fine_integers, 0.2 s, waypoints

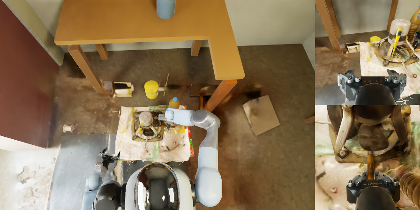R 485 -95 21, 0 5 -100, 99 -10 0, 22. L 289 326 145, 78 -22 -59, -26 -97 1, 103. Camera 52 -8 1503, 39 -1 -92, -4 -100 -1
48489,-9528,2072,-23078,-20769,-556,2156,28866,32636,14486,26712,-3458,13491,10340

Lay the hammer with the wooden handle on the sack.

48325,-11244,2722,-23097,-20767,-589,0,28866,32636,14486,26711,-3458,13491,10340
